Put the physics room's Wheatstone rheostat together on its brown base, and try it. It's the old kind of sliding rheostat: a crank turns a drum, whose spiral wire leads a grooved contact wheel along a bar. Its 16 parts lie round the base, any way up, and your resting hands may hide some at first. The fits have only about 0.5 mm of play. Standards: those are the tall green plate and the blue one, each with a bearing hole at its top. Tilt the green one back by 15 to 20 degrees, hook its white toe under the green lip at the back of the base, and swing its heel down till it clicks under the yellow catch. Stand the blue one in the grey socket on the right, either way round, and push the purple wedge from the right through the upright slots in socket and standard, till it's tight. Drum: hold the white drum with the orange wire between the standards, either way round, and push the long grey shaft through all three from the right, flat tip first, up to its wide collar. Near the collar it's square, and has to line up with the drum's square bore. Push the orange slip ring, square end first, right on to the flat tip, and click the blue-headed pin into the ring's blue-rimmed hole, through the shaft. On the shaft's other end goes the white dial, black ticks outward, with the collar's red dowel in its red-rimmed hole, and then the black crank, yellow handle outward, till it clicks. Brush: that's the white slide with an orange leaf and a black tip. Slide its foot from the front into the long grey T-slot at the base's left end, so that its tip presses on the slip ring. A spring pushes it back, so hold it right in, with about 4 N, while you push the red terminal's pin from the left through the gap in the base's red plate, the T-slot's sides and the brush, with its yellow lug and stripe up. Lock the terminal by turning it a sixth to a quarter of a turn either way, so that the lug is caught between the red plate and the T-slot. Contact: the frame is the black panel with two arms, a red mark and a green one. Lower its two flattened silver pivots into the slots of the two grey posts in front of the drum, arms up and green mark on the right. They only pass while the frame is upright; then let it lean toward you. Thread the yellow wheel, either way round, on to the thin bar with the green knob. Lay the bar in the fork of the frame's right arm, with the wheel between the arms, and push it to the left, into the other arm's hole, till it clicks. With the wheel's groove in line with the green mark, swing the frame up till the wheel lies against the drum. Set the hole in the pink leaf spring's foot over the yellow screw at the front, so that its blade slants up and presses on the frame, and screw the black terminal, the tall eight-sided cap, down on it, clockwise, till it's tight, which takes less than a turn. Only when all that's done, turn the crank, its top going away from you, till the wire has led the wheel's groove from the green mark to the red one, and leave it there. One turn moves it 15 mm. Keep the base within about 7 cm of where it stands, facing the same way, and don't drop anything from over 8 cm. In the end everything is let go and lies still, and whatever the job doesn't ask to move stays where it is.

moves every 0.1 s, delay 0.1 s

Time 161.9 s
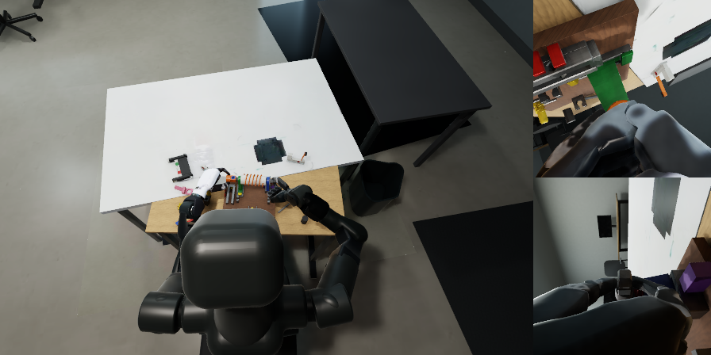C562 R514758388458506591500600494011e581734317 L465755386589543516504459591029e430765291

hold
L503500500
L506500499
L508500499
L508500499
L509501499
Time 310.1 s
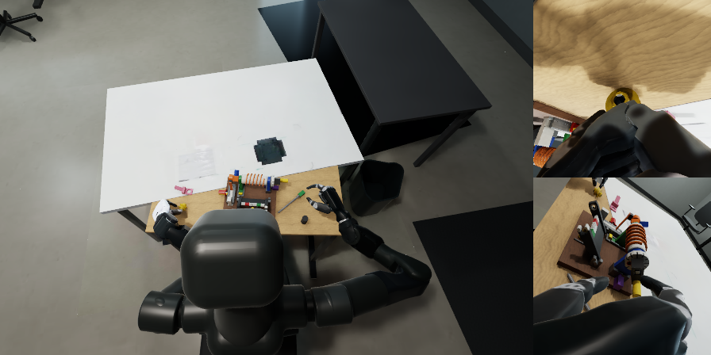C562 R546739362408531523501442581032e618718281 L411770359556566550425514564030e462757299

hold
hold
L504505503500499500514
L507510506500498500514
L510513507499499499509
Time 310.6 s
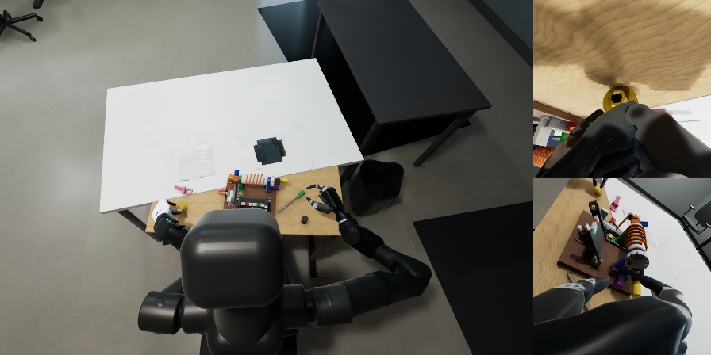C562 R546739362408531523501442581032e618718281 L411771360553566553423513562040e463757299

L510513507
L507510506
L506509505
L504506502
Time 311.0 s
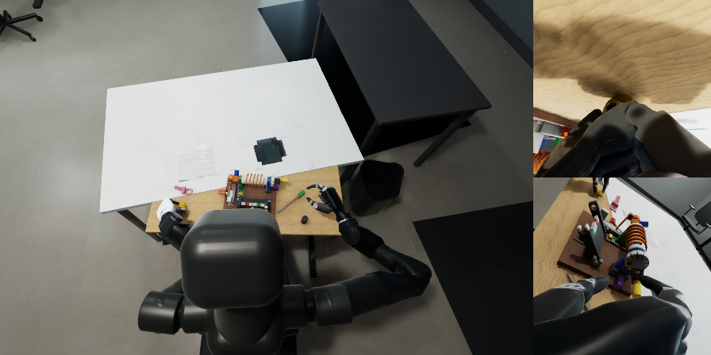C562 R546739362408531523501442581032e618718281 L413774363554566553423514562040e466757298

L502504500e498503496
Le496504496
hold
hold
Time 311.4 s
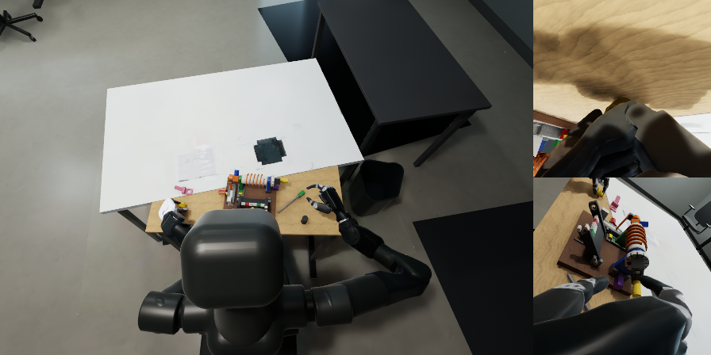C562 R546739362408531523501442581032e618718281 L414775363554566552423514562040e466757297

hold
hold
L501500500501501500460
L501500500501501500460
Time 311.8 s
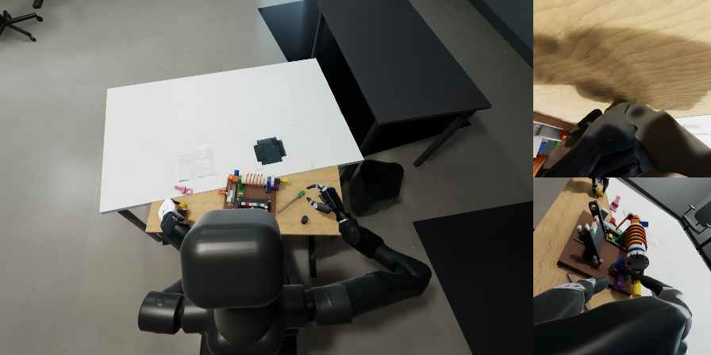C562 R546739362408531523501442581032e618718281 L414775363554566552423514562035e465758297

L500500500500500500476
L499500500500500500476
L499500500500500500476
hold
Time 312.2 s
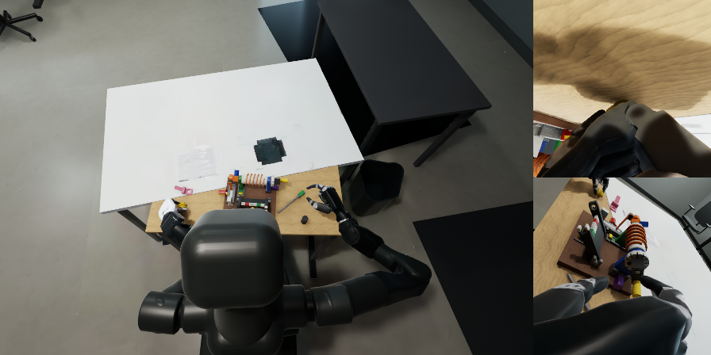C562 R546739362408531523501442581032e618718281 L414775363555565552423514563030e465758297

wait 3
L500491500
L500481500
L493471503502498503490
L484461509505497506490
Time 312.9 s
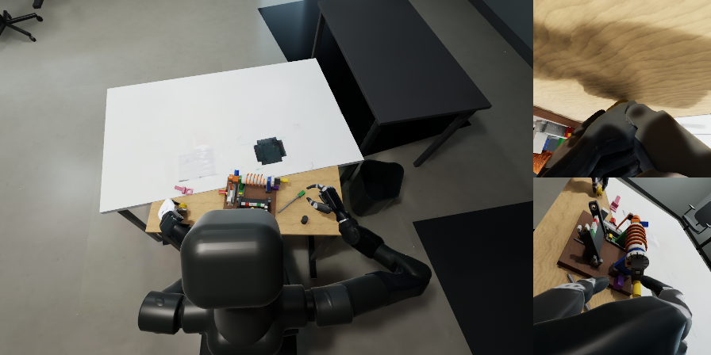C562 R546739362408531523501442581032e618718281 L413772362554566552423515562030e464757299

L470455513508494511490
L457450515511491515490
L451447513512489517490
L451445510512488517490
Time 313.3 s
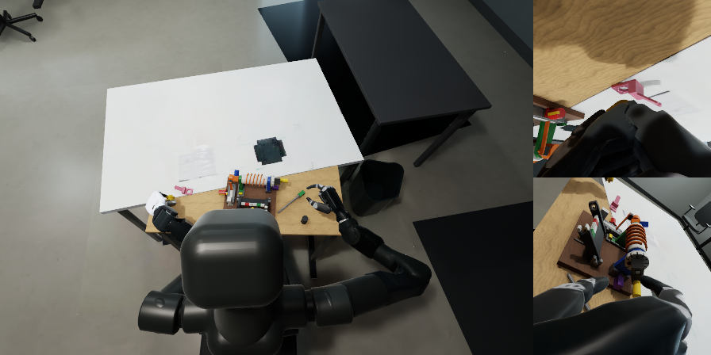C562 R546739362408531523501442581032e618718281 L400756366538568563416496555030e459754305

L453443507513488517490
L454442504513488516490e485487520
L456441499512488516490e485486520
L458440497512487516490
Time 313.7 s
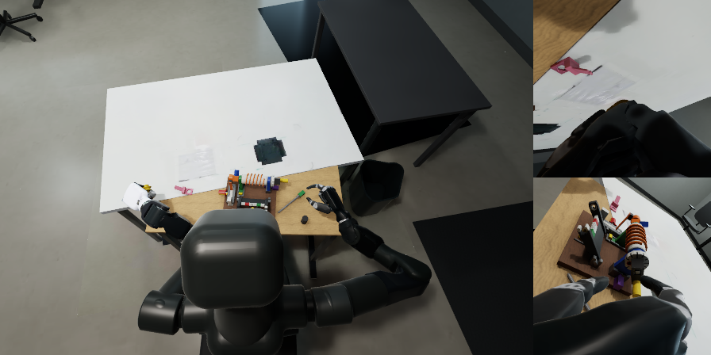C562 R546739362408531523501442581032e618718281 L383736367512563576413470539030e452751311

L460438493512487517490
L462438490512488516490
L465437485513488516490
L466436481513487516490
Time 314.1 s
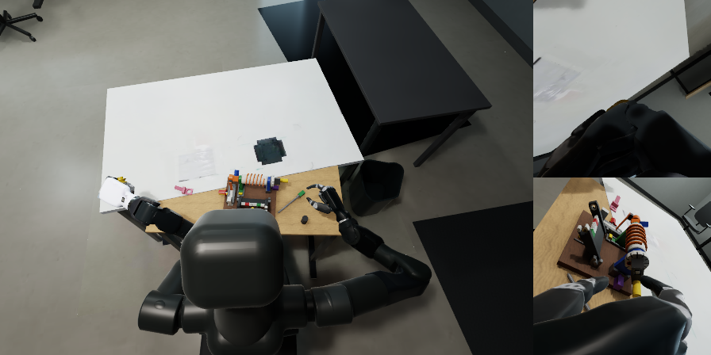C562 R546739362408531523501442581032e618718281 L370717364490554584416450522030e446747316

L470436478512486516490e487482517
L473436476512486516490e488480518
L478436473513487516490
L480437469513487516490
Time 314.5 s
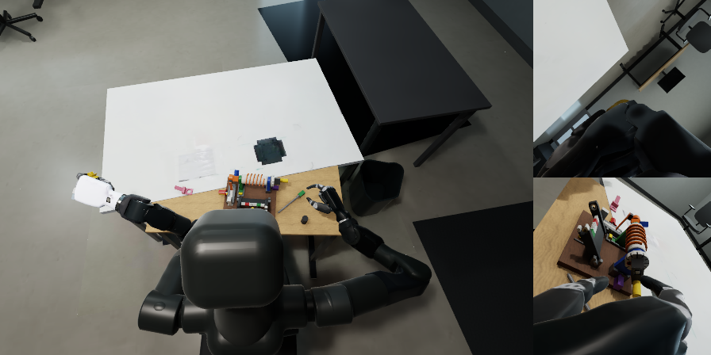C562 R546739362408531523501442581032e618718281 L359691355462533586429429497030e439741322

L482438464513486516490
L486438463513486516490e486478514
L490439460513486516490e489477515
L494441458514487515490
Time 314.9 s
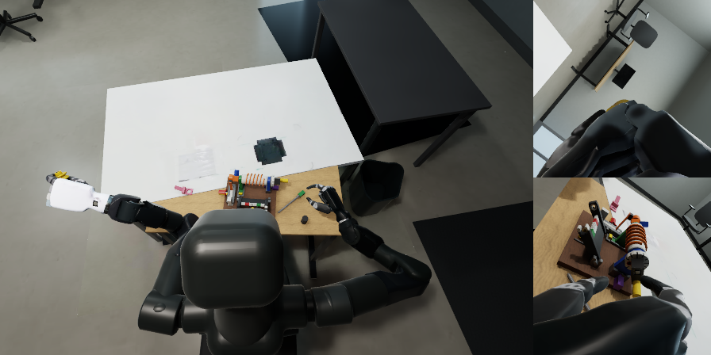C562 R546739362408531523501442581032e618718281 L353669342442510581449418474030e432735326

L498443455514487516490
L501444453514487516490
L509446452516488517490e490478511
L514448450517489518490e494475512
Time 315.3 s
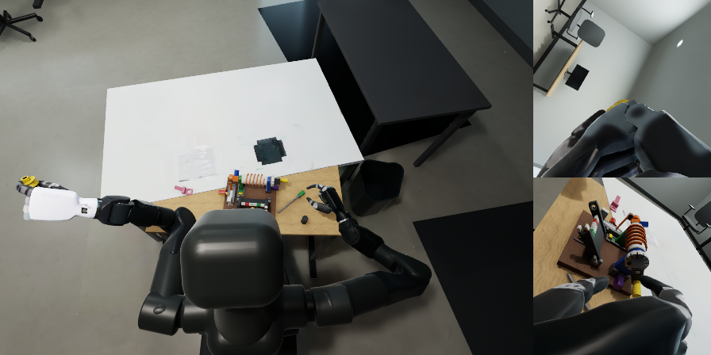C562 R546739362408531523501442581032e618718281 L354648325431482570474416453030e427729329

L522453455519494518490
L527457459520498518490
L534467475517506518490
L538474489514513517490
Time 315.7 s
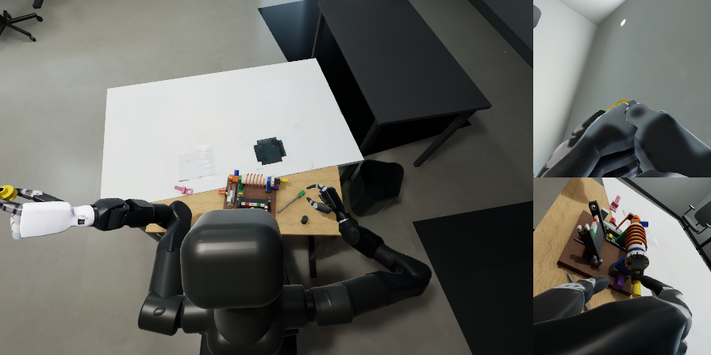C562 R546739362408531523501442581032e618718281 L364633312439450561494426433030e426723331

L539485506509518515490e519501502
L539492518505521513490e524505501
L539500530500524510490
L538504534497525508490
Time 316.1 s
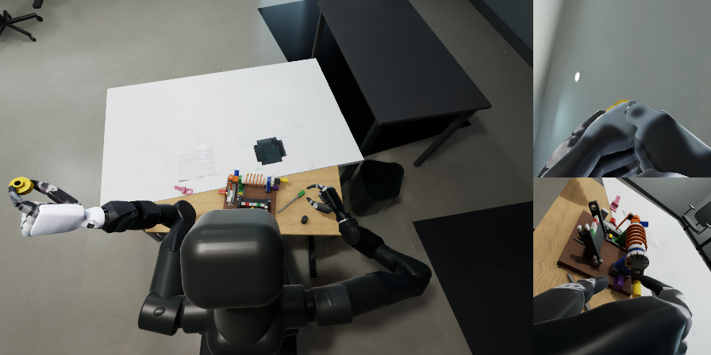C562 R546739362408531523501442581032e618718281 L379628316468435569488430429030e431725331

L540509540493525508490
L542513541491524507490
L544518542489523506490
L545520542488523506490
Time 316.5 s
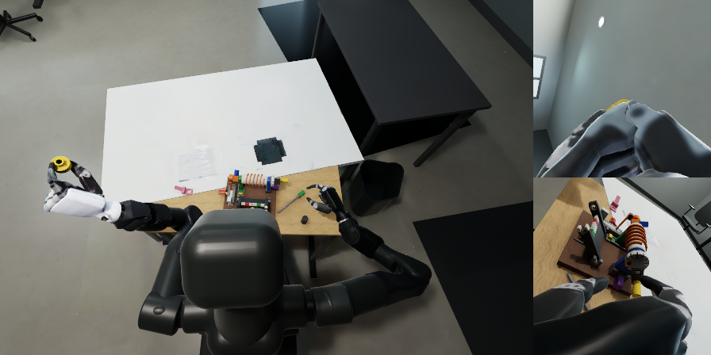C562 R546739362408531523501442581032e618718281 L394631332500442582474421444030e437731329

L547525541487523506490
L548528539486522506490
L550532537484521506490
L550535535484520505490
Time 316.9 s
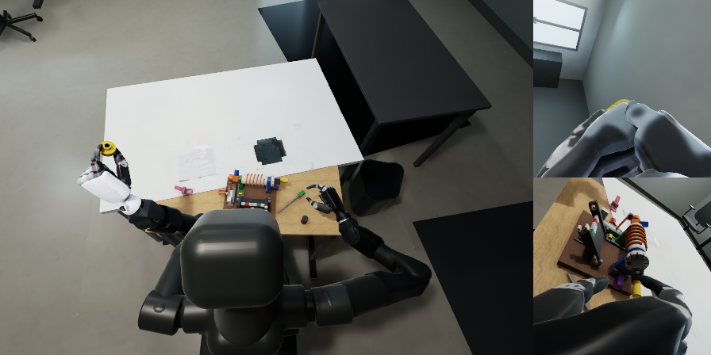C562 R546739362408531523501442581032e618718281 L412641347530460587467410470030e444739323

L549538530484519505490
L549541528483518505490e509524478
L549544525483516505490e507524477
L548546522483515506490
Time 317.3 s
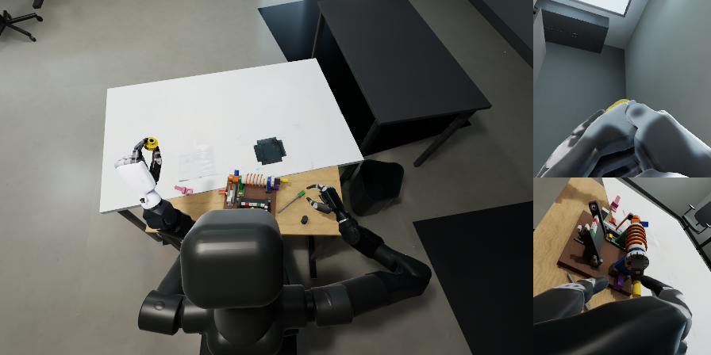C562 R546739362408531523501442581032e618718281 L431655359553482583471404498030e448746317

L547549519482514506490
L546550516482514505490
L546552512482513505490
L545554509482512505490e502521473
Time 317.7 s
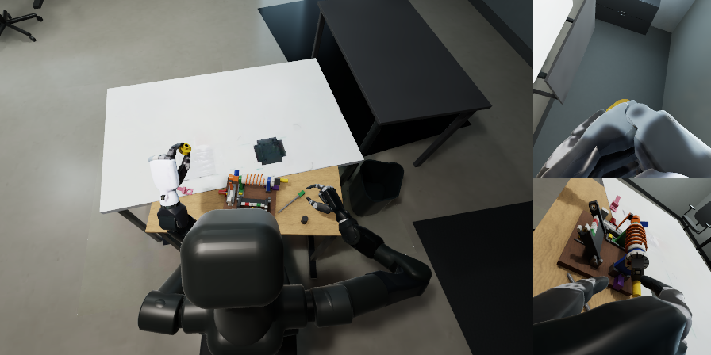C562 R546739362408531523501442581032e618718281 L448672365567505574480405525030e451754308

L544556506482511506490e498521471
L541559504482510507490
L538559500482509507490
L538559496482509506490e499517472
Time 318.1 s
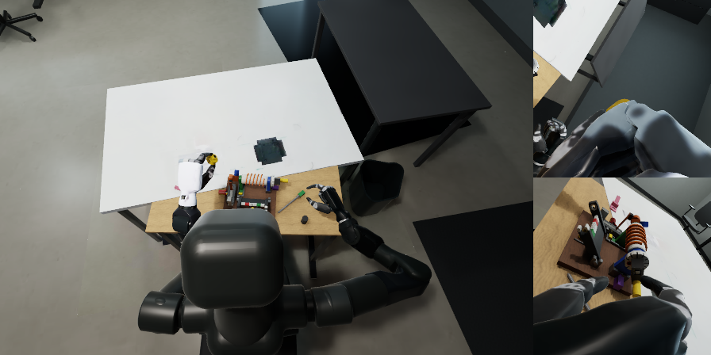C562 R546739362408531523501442581032e618718281 L465693367575527560494413548030e452760299

L524537496489506503490e496511482
L508518498495502502490
L499505500
hold
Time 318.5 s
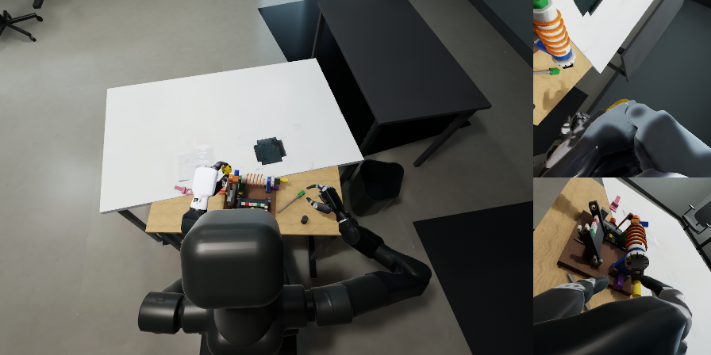C562 R546739362408531523501442581032e618718281 L471703366578535552499418557029e453763293

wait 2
L513521496494503503490
L527543492487506506490
L534558486483508507490
L535560483483508507490e494513471
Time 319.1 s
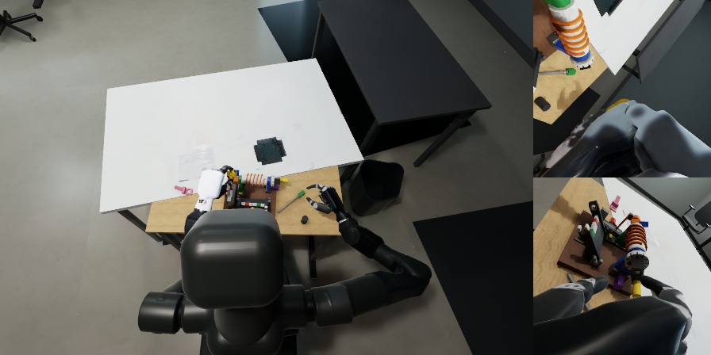C562 R546739362408531523501442581032e618718281 L479715364577547543508426567029e453765288

L533561479483508507490e488513471
L529563477483508509490
L524563476484506510490
L525561474485506509490
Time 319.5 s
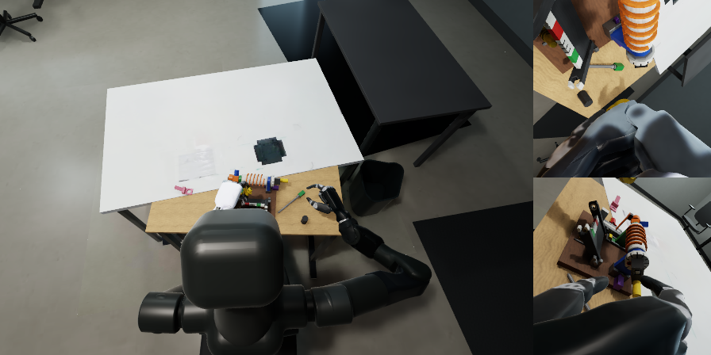C562 R546739362408531523501442581032e618718281 L490737357575562524522443579029e452769278

L522553477488505507490e490508475
L518545480490504505490e486506481
L508534493495503504490
L502527503
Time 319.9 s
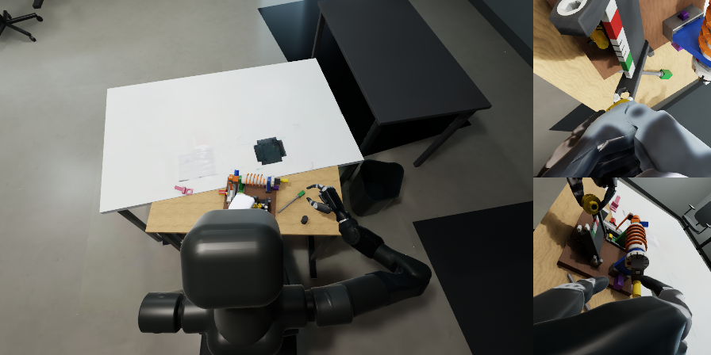C562 R546739362408531523501442581032e618718281 L498753350571570511531455584029e450771271

L501520506
L502516504
L502508501e492501499
L501503500e492501501
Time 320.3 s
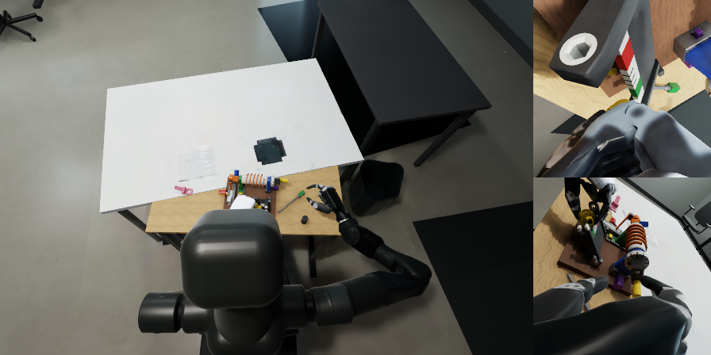C562 R546739362408531523501442581032e618718281 L498759352570570511531456584029e448772269

hold
hold
L502498500
L502498500
